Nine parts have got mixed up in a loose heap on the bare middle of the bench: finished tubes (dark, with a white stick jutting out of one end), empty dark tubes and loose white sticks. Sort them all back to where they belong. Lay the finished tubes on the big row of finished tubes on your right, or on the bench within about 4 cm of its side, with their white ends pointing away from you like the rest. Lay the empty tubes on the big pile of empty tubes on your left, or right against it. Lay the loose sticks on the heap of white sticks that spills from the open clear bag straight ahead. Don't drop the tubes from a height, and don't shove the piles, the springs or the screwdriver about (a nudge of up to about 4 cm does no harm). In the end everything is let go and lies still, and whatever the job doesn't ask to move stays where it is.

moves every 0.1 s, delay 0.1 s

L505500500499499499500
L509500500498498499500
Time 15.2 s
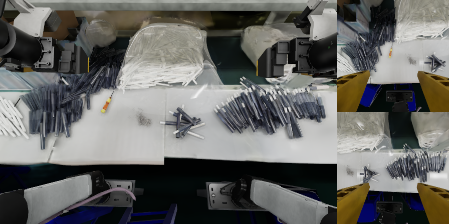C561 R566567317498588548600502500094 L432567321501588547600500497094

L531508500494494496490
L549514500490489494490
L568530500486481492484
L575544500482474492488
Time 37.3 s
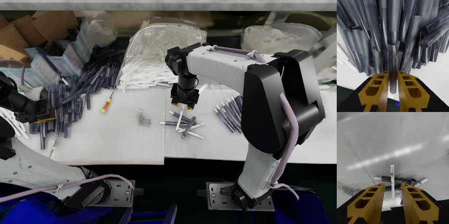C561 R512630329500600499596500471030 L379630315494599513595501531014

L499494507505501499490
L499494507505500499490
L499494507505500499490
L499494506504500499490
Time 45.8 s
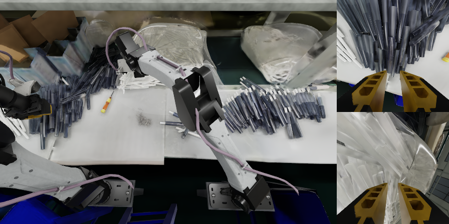C561 R466627384492573568490431572019 L379621316496598517595499530024

R504511495497500498500 L498498502
R504508495497500498500 L498498502
R504506495497500498500 L498498502
R504492487497500499500 L503498502
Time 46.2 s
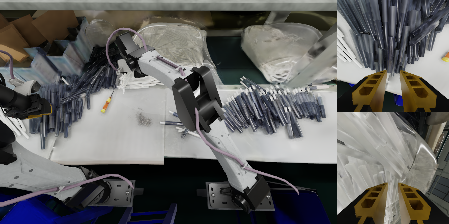C561 R466627384493572569490431572019 L379621316496598517595499530024

R504478479497500499500 L508498501500501501500
R515465465495504502500 L530498501499505501500
R522452457496507507500 L552500499497508501500
R543448458495516516500 L576504499495512501500
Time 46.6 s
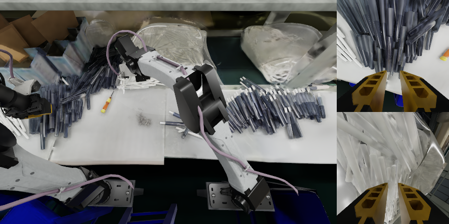C561 R471628374498579562487439578018 L386619316496598519597499526024

R559448464495524523500 L586506497494513502500
R571458467494530527505 L589507494493513502500
R581469472492534528505 L588507492492511503500
R584477471491536528505 L586508491492510503505
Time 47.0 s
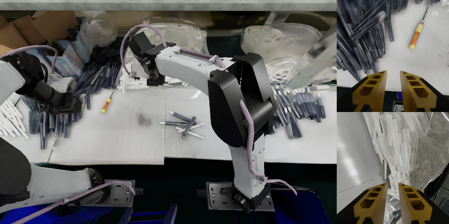C561 R494619360500584554517447583023 L417618317499599516600500504024

R580480469491536527500 L585509490492509503505
R578480467491536526500 L584508490493508504505
R578481465491536525500 L584508490493507504500
R578483465491536523500 L583508491494507504500
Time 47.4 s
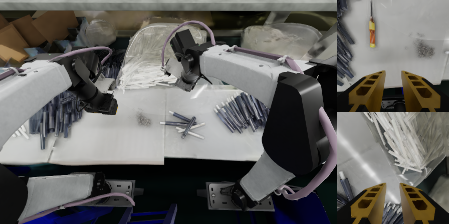C561 R523618349502590543557464574025 L449619315501599511599500483031

R576484465491536521500 L582507496494506504500
R575486465492536519506 L583506499495507504500
R575487465493537518506 L584506500496507504500
R575487465493537516506 L585507499496508504505
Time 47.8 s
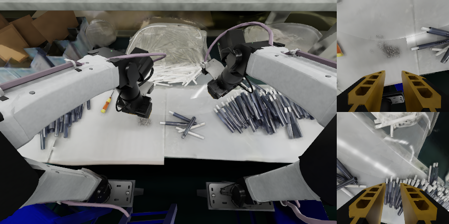C561 R552617336503596529586483548030 L479619314502600505595500468031

R575487466494536514500 L585508499496509504505
R568488469495533512500 L584510498496510504500
R563487473497531509500 L583512498497510503500
R543485485500522506500 L566524498497508502500
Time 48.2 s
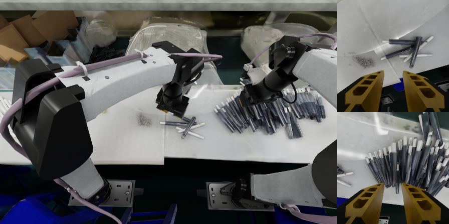C561 R578617323501599514599497512033 L508619315501600502589500454035

R528484496503515504500 L549535497498506502500
R512486503504507503500 L524535495497503503500
R506488505504504503500 L513530496498501503500
R502489506504503502500 L506520496
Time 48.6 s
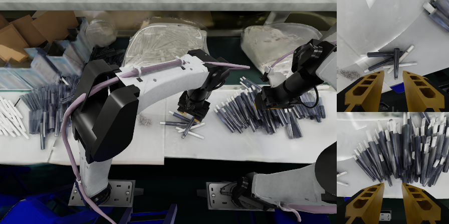C561 R584616321501599513600499501033 L519626315501600500586499449035

R502488506504503502500 L504516495499500503500
R502488505504503502500 L502516494498500503500
R502488505504503502500 L502516494498500504500
R502491505503502501500 L502516494498500504500
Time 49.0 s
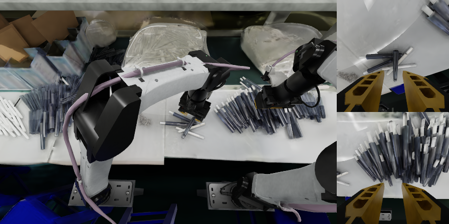C561 R584615321500599515600500500033 L520626315502600501586499449035

R501494503 L502516494498500504500
R501496501 L501513495499500503500
L500508498
L498504499
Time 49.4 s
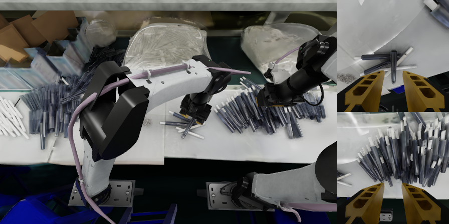C561 R585614322499599516600501499033 L521629314500600499586499449035

L497504498
L497503498
L498502499
hold
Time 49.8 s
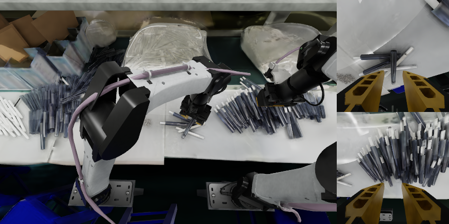C561 R585614322499599516600501499033 L520629314500600499586500450035

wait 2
L500508500
L500516500
L499518499
L498515499
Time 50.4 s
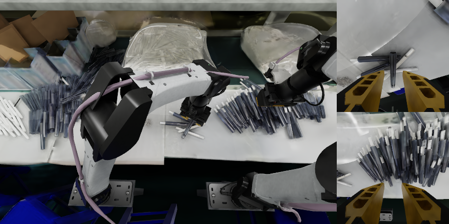C561 R585614322499599516600501499033 L521634313500600499586500449035

L499511500
L500509501
L499510500
L499510500
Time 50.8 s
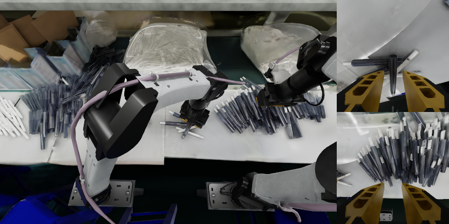C561 R585614322499599516600501499033 L521637313500600499586500449035

L499507500
L499503501
hold
hold
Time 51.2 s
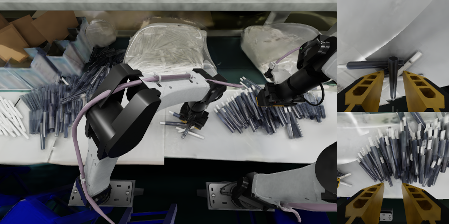C561 R585614322499599516600501499033 L520639313499600498586500449035

hold
L500500501500500500465
L500500501500500500465
L500500501500500500487
L500499501500500500487
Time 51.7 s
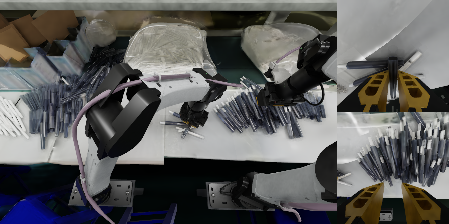C561 R585614322499599516600501499033 L520639313499600498586500449014

L500499501500500500487
L500497501
L500494501
R496500500500498500500 L496478502
R493500500500497499500 L493463504501499500490
R472500498499487498500 L476447511504495498490
R454501496497478496500 L461435519507491495490
R428505492495465495500 L436439526509487495490
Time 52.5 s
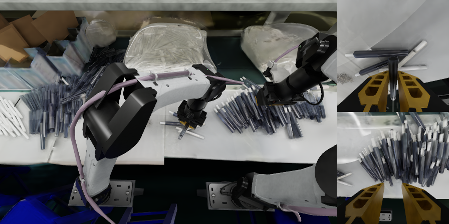C561 R575611323500598518599498513033 L511628314496600497589502455014

R416509487492459494500 L418455526509485496490
R411511485491455494500 L409476522507486499490
R412511485491454494500 L408487519506487500490
R414511486492454494500 L410490520506488500490
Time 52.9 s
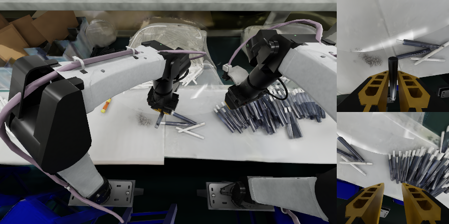C561 R548611320498599512584495554033 L485622320497600500596503472014

R414510489492454494500 L410489519507488500490
R413517493493454494500 L410489519507489500490
R412525493493454495500 L411489517507489500490
R419541492493457495500 L411490517507490500490
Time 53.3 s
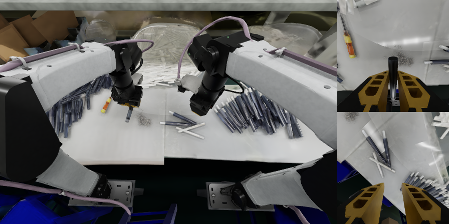C561 R518613317498600505546496589033 L454621327496600504600504492014

R425553493494459496500 L412490516508490500490
R447555494495470497500 L412490516507491500490
R466551494496478498500 L413490517507491499490
R485535495497488498500 L413491522508491499490
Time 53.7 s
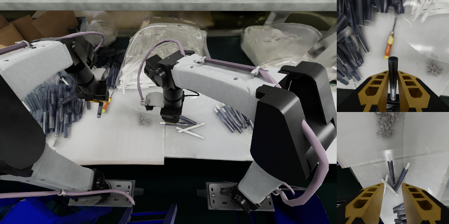C561 R498627317499600502513498599033 L424621331494600508599505510014

R495527493496493498500 L413492524508491499490
R499522490495495497500 L415492524508490498490
R500521489495496497500 L415491524509490497490
R501521489495497497500 L423493521508491497490
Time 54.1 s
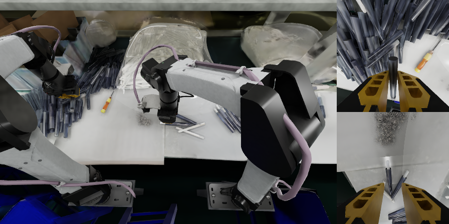C561 R497629318498600503509497600033 L389621338492599512596504529014

R501520489495497497500 L431494519508492497490
R501520488495497497500 L455501515507495497490
R501520488495497497500 L473507511506498498490
R500516490496498497500 L489504508505500498490
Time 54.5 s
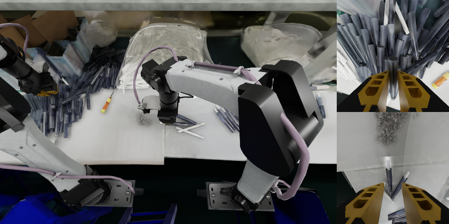C561 R497632316500600501507499600033 L375625341493599513593502536014

R499509494497499499500 L494498507505501499490
R499503497 L495493506505501499490
L495492505505501499490
L496492504504501499490
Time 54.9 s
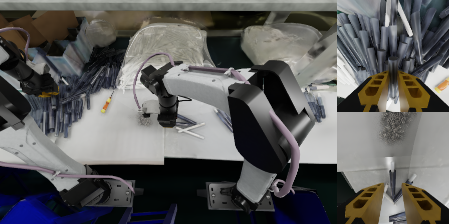C561 R497634315501600499507501600033 L375626342493599514593502536014

L496492504504501499490
L496492504504501499490
L498495503
L499497501
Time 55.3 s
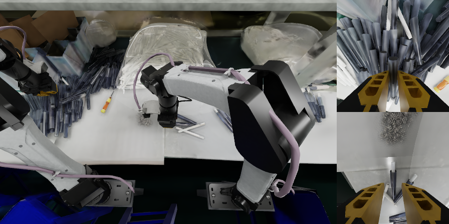C561 R497634315501600499507501600033 L373624343494598517594500535014

hold
hold
hold
hold
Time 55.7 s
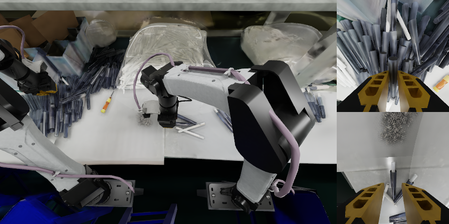C561 R497634315501600499507501600033 L373624343494598518594499535014

hold
R500508500 L500503500
R500515499 L500507500
R501517498 L500510499499499500509
R502516497 L501514498
R501513498 L502514497498499499514
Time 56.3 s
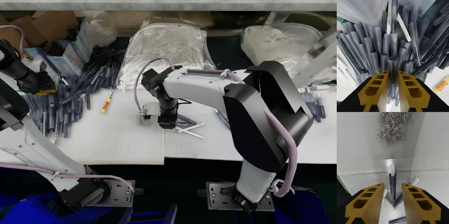C561 R497638315500600499507501600033 L373624344493598520594500535014

R501512499 L504514495497499499510
R501512499 L504511494497499499500
R501513499 L504508493497499499500
R501509499 L505495489497499499500
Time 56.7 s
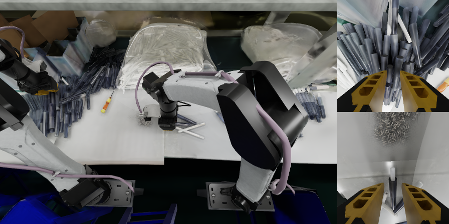C561 R497641315500600500507500600033 L372624344493598520594500535025

R501506499 L505482485497499499500
R500503499 L503477486
R500502499 L498471493502500503500
R501502499 L497473498504500504500
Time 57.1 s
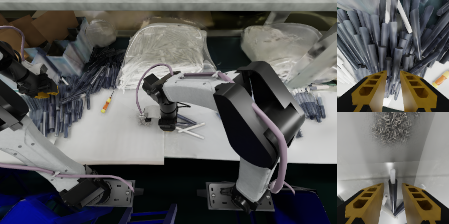C561 R497642315500600499507501600033 L374623340497599514593498536025

R501503499 L498477500504500504500
R500502499 L499482500503500503500
L500485499502500503500
L500485500502500503500
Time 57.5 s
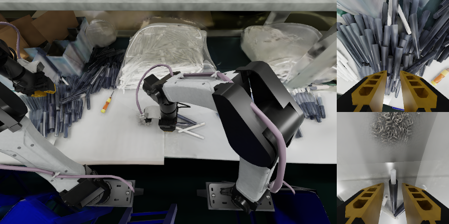C561 R497643315501600499507501600033 L374621340496599515593498536025

L500486500503500503500
L499487500502500502500
L500491499
L500498499
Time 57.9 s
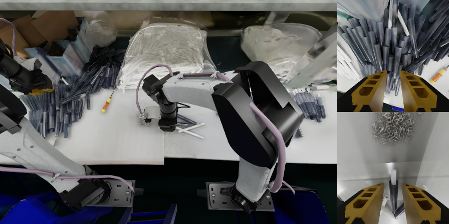C561 R497643314501600499507501600033 L374617340494598518593499535025

hold
hold
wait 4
R500500501500500500467
R500500501500500500467
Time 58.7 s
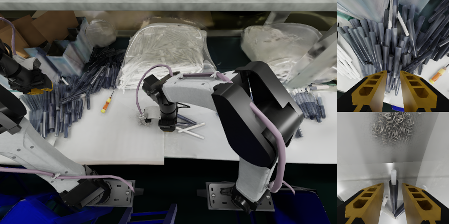C561 R497643314501600499507501600013 L374617340494598518594499535025

R500500501500500500488
R500500501500500500488
R500500501500500500488
R500497501
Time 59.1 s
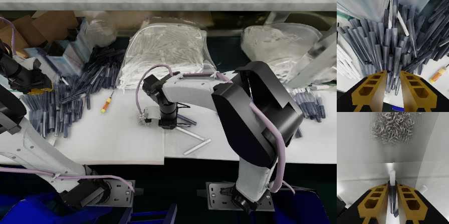C561 R497643314501600499507501600013 L374617340494598518594499535025

R500494501
R501479502
R501464503501501501490
R514446511504508502490
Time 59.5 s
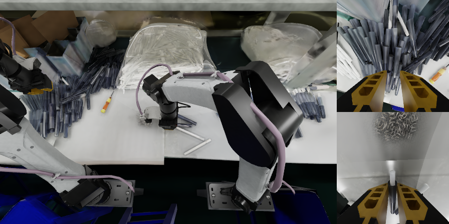C561 R499641313504600495507505600013 L374617340494598518594499535025

R527433519506515504490
R550435529509527505490
R568447536510536505490
R581467534508542504490
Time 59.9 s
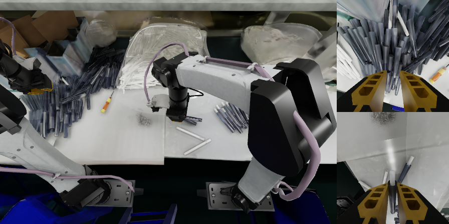C561 R512624319501600498527502596013 L374617340494598518594499535025

R586482529506543502490
R589491524504543502490
R589494522503543502490
R587493523505542502490
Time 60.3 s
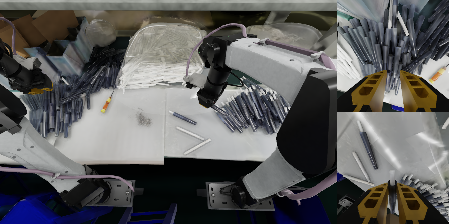C561 R542622329500600500569500573013 L374617340494598518594499535025

R585492525505542503490
R577496527505539503490
R571501527505536503490
R548511518503526503490
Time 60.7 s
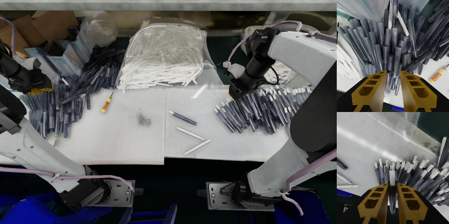C561 R569622337499600503593500538013 L374617340494598518594499535025

R530516514503518502490
R513510508503510501490
R506503505503506501490
R505499501502505501490
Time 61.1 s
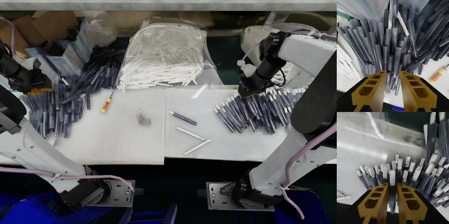C561 R576626340498600505597500526013 L374617340494598518594499535025

R505499499501504501490
R505499499501504501490
R505499499501504500490
R504499499501503500490
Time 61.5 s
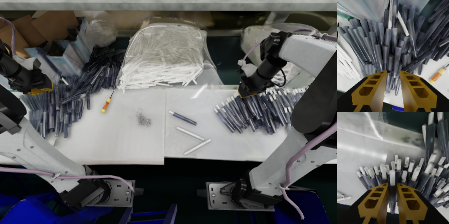C561 R576626340498600506597501524013 L374617340494598518594499535025

R502499499
hold
hold
hold
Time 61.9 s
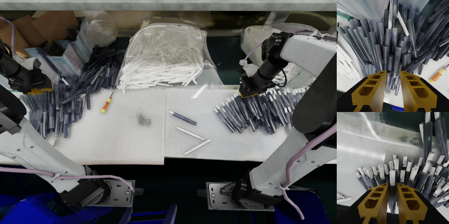C561 R577627340498600506597501522013 L374617340494598518594499535025

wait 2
R500498500
R500502500
R500505500
R500507500500500500514
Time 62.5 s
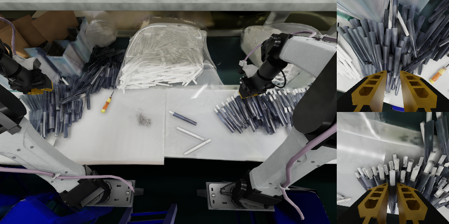C561 R577628340498600506597501522013 L374617340494598518594499535025

R500508500
R500506500500500500508
R499505499
R499504498
